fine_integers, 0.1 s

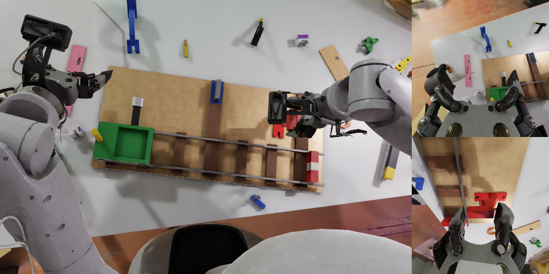R 381 -129 100, 4 26 -97, 99 -13 1, 67. L 458 354 228, 79 -19 -58, -25 -97 -2, 121. Camera 155 195 868, 23 -14 -96, -3 -99 14
38072,-12873,9952,-22169,-19551,-3011,6738,45775,35382,22819,26886,-3588,13811,12060

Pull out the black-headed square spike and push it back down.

37981,-12925,10168,-22171,-19543,-3008,6763,45775,35382,22818,26886,-3588,13811,12060
